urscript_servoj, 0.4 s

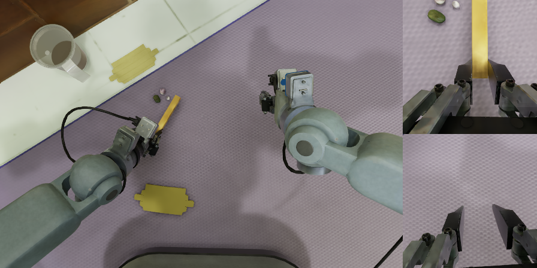R joints -13 45 -62 96 103 -16 49, 476 -157 131, 44 5 -90, 12 -99 0, 35. L joints 50 -44 31 -93 -55 31 -17, 385 151 48, 41 -25 -88, -51 -86 1, 16. Camera 321 -1 860, 6 3 -100, 0 -100 -3
servoj([-0.2239, 0.7926, -1.0857, 1.6833, 1.7988, -0.2839, 0.8565]) # right
rq_move(166) # right
servoj([0.8667, -0.7616, 0.5474, -1.6246, -0.9516, 0.5325, -0.3009]) # left
rq_move(214) # left

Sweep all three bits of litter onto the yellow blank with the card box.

rq_move(163) # right
servoj([0.6887, -0.6809, 0.7404, -1.5636, -0.7756, 0.4751, 0.0075]) # left
rq_move(222) # left
